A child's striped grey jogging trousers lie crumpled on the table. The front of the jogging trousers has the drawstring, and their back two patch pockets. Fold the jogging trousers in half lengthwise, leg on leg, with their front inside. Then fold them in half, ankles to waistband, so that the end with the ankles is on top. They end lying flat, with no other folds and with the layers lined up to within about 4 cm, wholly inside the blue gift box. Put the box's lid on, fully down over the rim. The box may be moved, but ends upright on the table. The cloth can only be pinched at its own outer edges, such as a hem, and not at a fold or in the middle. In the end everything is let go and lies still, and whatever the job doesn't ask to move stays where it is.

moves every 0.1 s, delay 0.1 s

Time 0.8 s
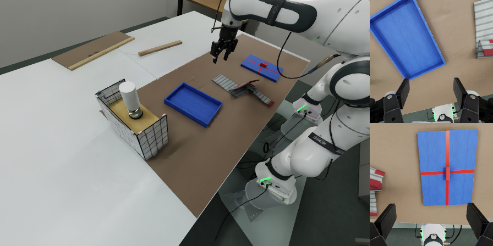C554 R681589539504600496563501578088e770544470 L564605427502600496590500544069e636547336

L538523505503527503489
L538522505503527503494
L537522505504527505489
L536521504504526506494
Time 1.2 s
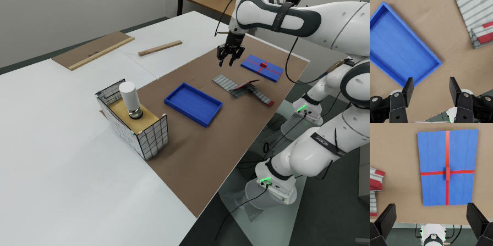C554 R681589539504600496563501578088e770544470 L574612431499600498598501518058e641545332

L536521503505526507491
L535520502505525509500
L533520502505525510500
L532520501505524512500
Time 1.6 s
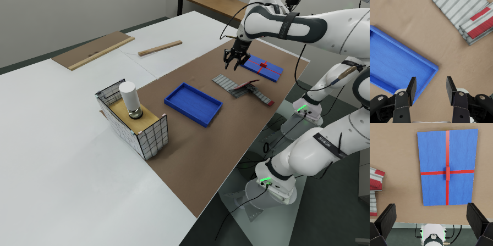C554 R681589539504600496563501578088e770544470 L584619435494600504600506493049e647544328

L531519501506524513500
L530519500507523515500
L529518500507523516500
L529518499508522517500
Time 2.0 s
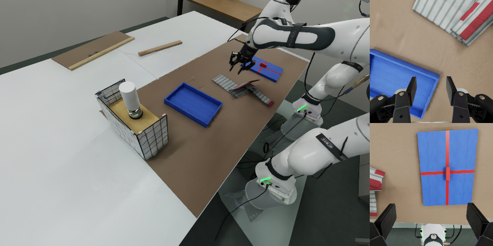C554 R681589539504600496563501578088e770544470 L593625438484598513594519472049e653543322

L529517499508522517500
L529517499509521517500
L529517499509521518500
L528517500510521518500
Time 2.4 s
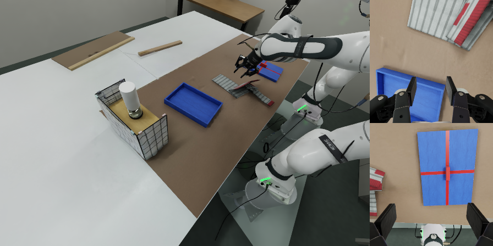C554 R681589539504600496563501578088e770544470 L602631442473593526582536456049e659543316

L529516500509521518500
L529516501509521518500
L529515501509521517500
L529515502510521517500
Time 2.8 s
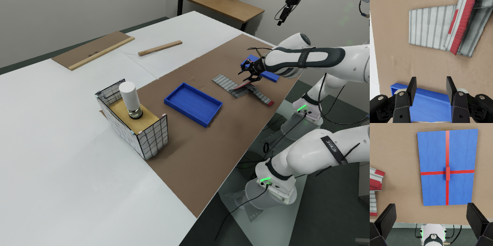C554 R681589539504600496563501578088e770544470 L611637444465584541563553443049e664544313

L527522501509517515500
L524527501507513512500
L518523499505508508500
L513521499503504505500
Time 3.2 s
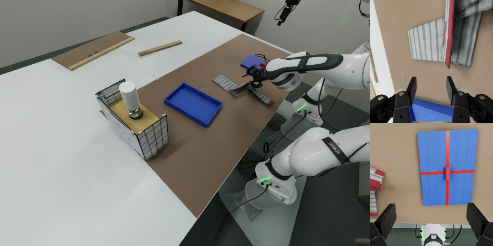C554 R681589539504600496563501578088e770544470 L619645446463576553545565439049e668544316

L509518500502501503500
L508517501
L507515502
L506513501
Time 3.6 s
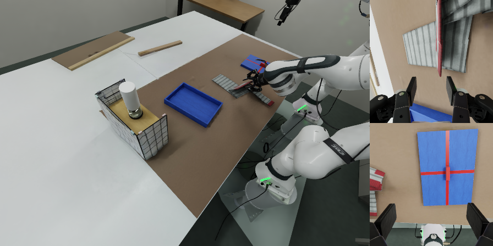C554 R681589539504600496563501578088e770544470 L622651446462575554543566438049e672545321

L505510501
L504508501
L504507501
L503506502
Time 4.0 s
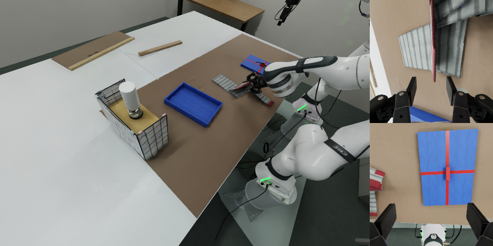C554 R681589539504600496563501578088e770544470 L623654447462576553544566438049e674546324

L503506502
L502502502
L501499501
L500496501
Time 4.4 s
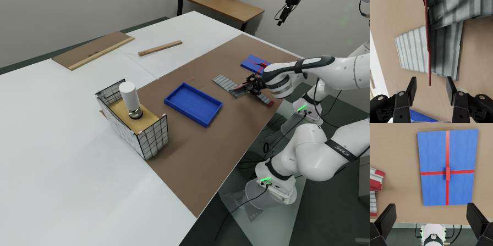C554 R681589539504600496563501578088e770544470 L624657447462576553544565438049e675547326

L500495501
L500495501
L500496501
L500497501
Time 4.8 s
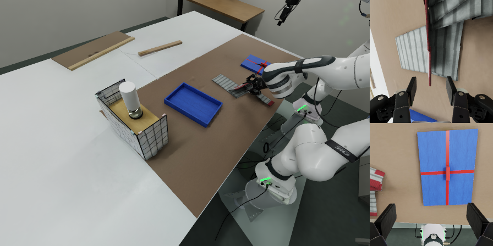C554 R681589539504600496563501578088e770544470 L624656447462575554544566439049e676547326

L500498500
hold
hold
hold
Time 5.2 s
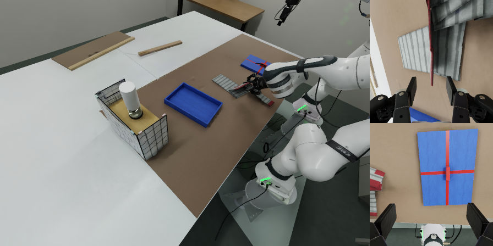C554 R681589539504600496563501578088e770544470 L624655447461574555543567440049e677547326

hold
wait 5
L499502503
L498505504
L495510508
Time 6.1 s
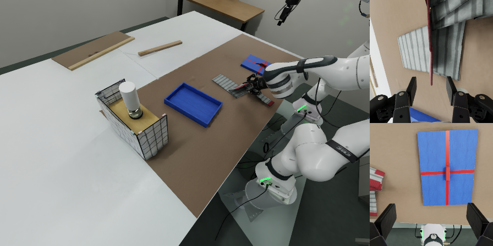C554 R681589539504600496563501578088e770544470 L624656447461574554543567439049e678548327

L493512512
L491512515
L491509516
L493506516
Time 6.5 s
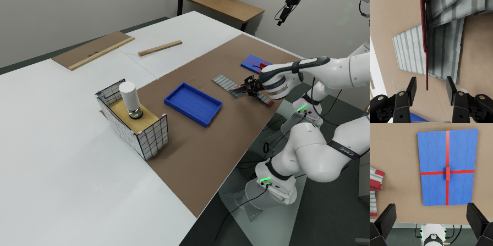C554 R681589539504600496563501578088e770544470 L622662448462575554544566439049e678549334

L495501514
L496499513
L497498513
L496499513
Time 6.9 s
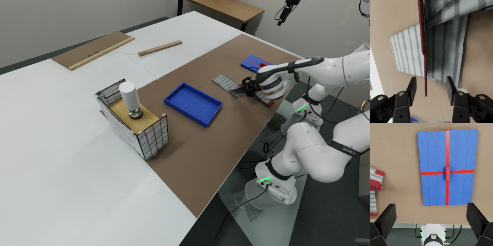C554 R681589539504600496563501578088e770544470 L621665450462576553544565439049e679551339

L496499513
L495499513
L497497512
L498495511
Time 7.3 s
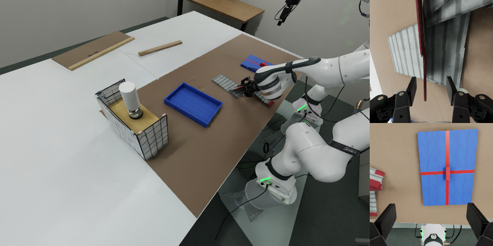C554 R681589539504600496563501578088e770544470 L620667451462576553544565438049e679552342

L499493511502501501460
L499492510502501501460
L499492510502500501460
L499492509502500501465
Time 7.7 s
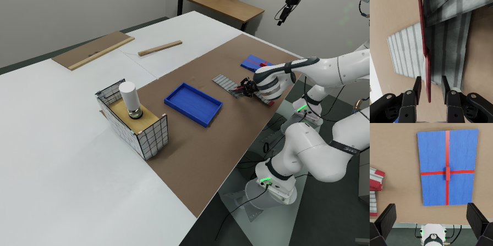C554 R681589539504600496563501578088e770544470 L619667452462575554544566438020e679552343

L500493508502500501480
L500495505501500501487
L500497503501500501487
L500499501500500500487
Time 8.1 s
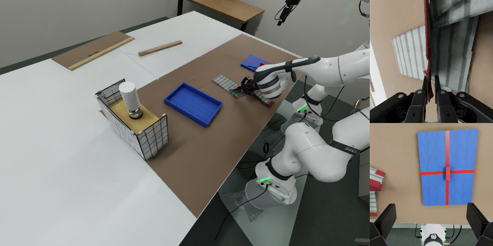C554 R681589539504600496563501578088e770544470 L619665454462574555543567439012e680552343

hold
hold
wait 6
L500494498
L500488498
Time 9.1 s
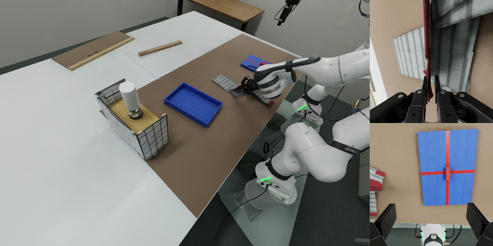C554 R681589539504600496563501578088e770544470 L619665454461574555542567439012e680552343

L500474495499500499490
L501466493497500499490
L503475491496501498490
L505487491495502497490
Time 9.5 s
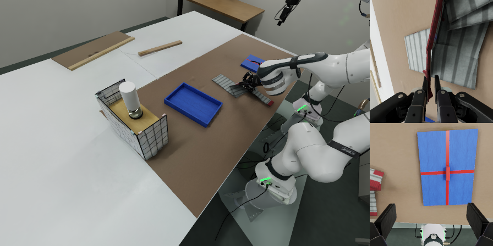C554 R681589539504600496563501578088e770544470 L618653454460572556543569442012e676549334

R500500499 L504488489494502497490
L503491490494501498490
R500499499 L503482489494501499490
R500499498 L503480489494501499490
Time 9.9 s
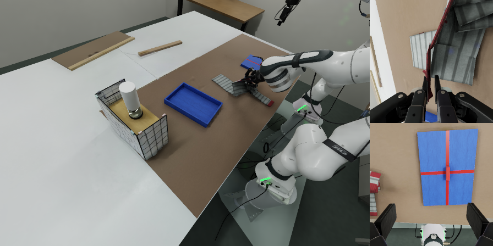C554 R681589539504600496563501578088e770544470 L619648453462574555545567441012e669545326

R500497493500498502500 L503471486493501501490
R500494489500497503500 L502464484493501502490
R500492485501496504500 L502459483493501503490
R500489478501494506500 L502455481492500504490
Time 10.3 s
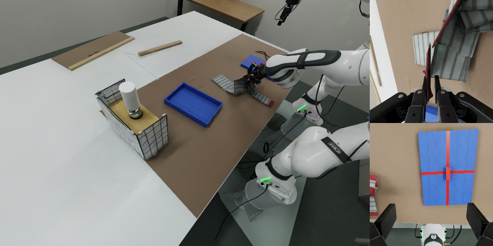C554 R681588538503600496562501578088e771544469 L619637451463577552545564438012e668544316

R500487473501492507500 L502454479491500505490
R501486470501491508500 L502453478491500506490
R501490477501493507500 L501466482493500504490
R501491477501493508500 L501467481492500504490
